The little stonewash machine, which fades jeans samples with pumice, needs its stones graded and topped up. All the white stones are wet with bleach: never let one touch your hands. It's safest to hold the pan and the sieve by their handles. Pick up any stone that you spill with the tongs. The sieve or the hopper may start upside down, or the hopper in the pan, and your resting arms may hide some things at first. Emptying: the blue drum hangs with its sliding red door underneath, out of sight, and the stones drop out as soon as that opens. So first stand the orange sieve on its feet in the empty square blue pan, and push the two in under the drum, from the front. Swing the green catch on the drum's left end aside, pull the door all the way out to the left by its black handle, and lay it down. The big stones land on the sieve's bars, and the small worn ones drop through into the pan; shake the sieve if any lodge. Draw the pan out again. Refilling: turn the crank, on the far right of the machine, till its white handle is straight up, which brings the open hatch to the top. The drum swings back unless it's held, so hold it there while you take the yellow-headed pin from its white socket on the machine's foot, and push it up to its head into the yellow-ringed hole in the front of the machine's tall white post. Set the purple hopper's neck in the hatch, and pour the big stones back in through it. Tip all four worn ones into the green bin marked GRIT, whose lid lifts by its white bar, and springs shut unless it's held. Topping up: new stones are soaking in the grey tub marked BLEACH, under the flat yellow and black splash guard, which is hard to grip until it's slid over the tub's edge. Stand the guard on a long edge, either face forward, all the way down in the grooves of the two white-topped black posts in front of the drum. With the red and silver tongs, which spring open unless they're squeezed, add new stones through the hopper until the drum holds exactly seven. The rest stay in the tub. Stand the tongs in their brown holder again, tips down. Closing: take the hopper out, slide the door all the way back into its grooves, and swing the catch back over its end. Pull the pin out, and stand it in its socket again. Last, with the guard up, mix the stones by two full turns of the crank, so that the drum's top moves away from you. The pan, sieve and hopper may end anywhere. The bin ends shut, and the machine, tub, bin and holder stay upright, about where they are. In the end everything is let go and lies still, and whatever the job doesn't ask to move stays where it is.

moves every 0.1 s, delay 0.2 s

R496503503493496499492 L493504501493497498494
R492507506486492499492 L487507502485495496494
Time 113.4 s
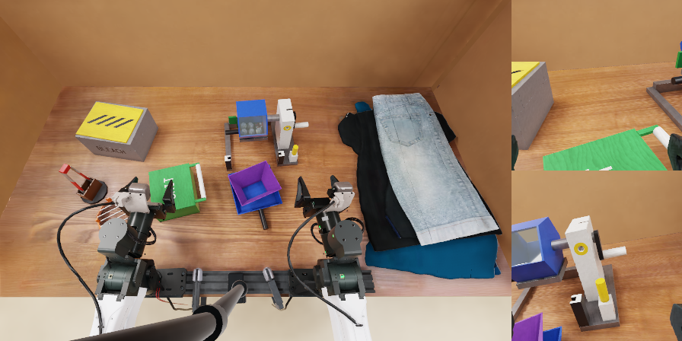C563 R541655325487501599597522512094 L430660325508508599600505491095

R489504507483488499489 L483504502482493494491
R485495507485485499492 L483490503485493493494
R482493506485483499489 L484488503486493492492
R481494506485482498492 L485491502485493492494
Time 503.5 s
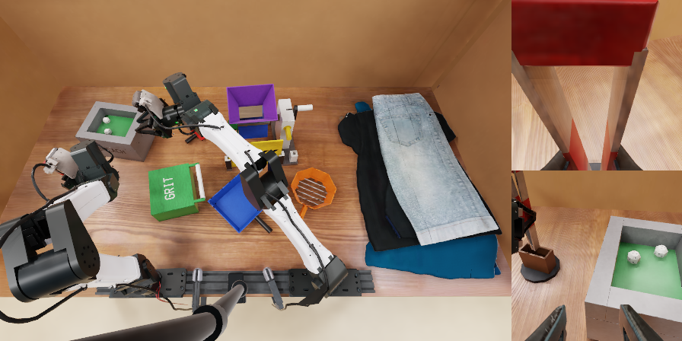C563 R411653366405532495494499600033 L360669335412539526529502596019

R500505500
R500505500
R500505500
R500505500
R500505500
R500505500
R500505500
R500505500
R500505500
R500505500
R500504500
R500504500
R500504501
R500504500
R500503501
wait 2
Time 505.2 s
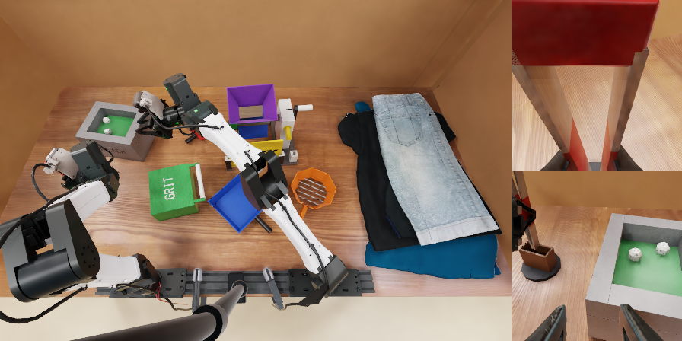C563 R411655366406532494494500600033 L360669334412539526529503596019

hold
R501498500
R500497500
R500497500
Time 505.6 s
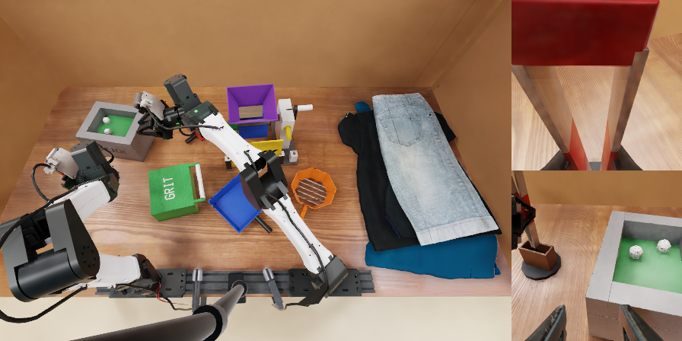C563 R412656366406533494494501600033 L360669334412539526529503596019

R500497500 L500502500
R500497500 L500503500499500500500
R500497500 L500506500498500499500
R500497500 L500507500
R500497500 L500505501
R500497500 L500502501
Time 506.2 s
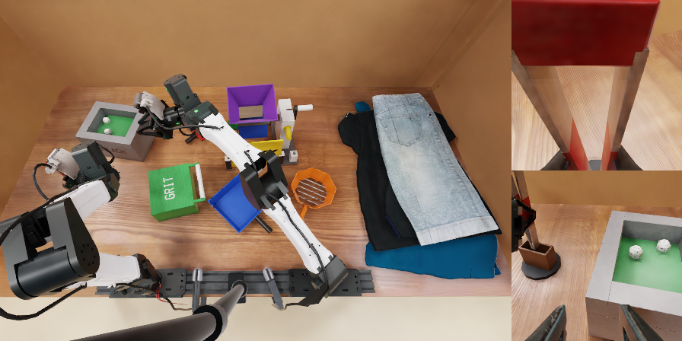C563 R412656366406533494494501600033 L360671334412540525529504596019

R500497500
R500497500
R500497500
R500497500
R500497500
R500497500
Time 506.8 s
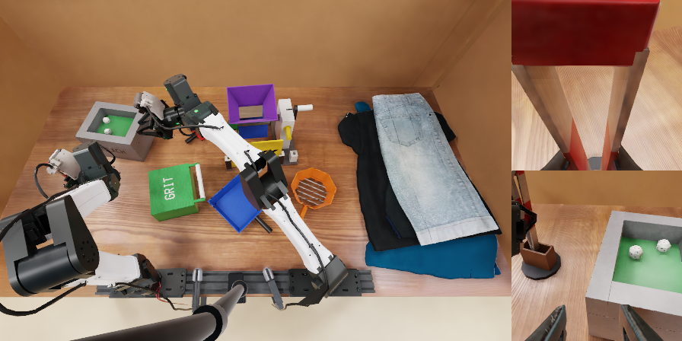C563 R412656366406533494494501600033 L360672334412541525529505596019

R500497500
R500497500
R500497500
R500497500
R500497500
R500497500
R500497500
R500498500
hold
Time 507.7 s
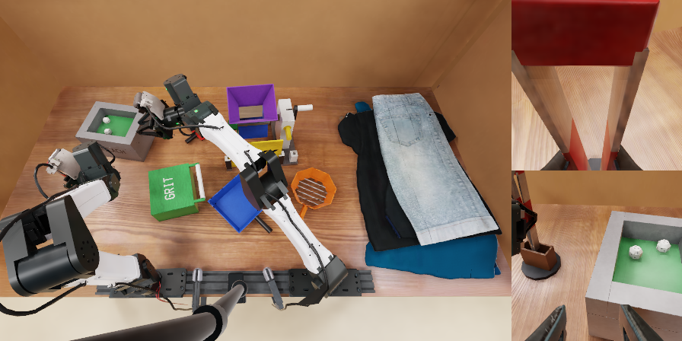C563 R412655366406533494494501600033 L360672335412541525529505596019

hold
L501507499
L502514499500501501500
L502520498500501501500
L502521497498502501500
L502517498498502501500
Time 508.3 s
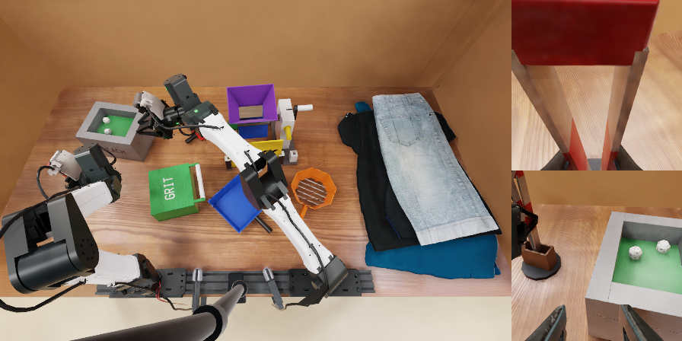C563 R412655366406533494494501600033 L360674335411538526529502596019

L502511499497502500500
L502510499497502500500
L502509500
L502512499
